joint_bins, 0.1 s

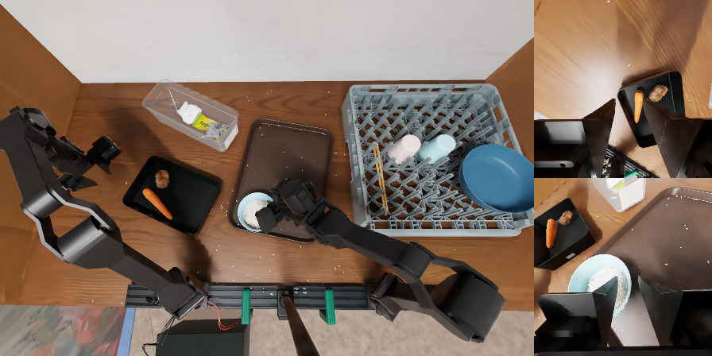R joints 47 91 38 6 -1 17, 261 32 70, 45 51 -73, 56 -80 -22, 30. L joints 40 119 111 -82 0 -6, 304 509 158, 0 0 -100, 73 -69 0, 39. Camera 63 38 798, 35 2 -94, 0 -100 -2

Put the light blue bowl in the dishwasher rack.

128 133 127 134 128 128 88 128 128 128 128 128 128 119
